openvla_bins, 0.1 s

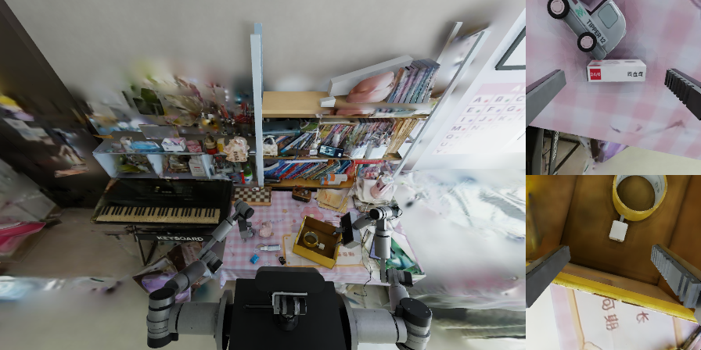R 390 352 1118, -33 59 74, 16 -73 66, 66. L -115 360 1253, 3 70 72, 24 69 -68, 79. Camera 1203, -2 -70 -72

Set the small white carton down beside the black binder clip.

128 128 128 128 128 128 182 128 129 129 128 128 128 221
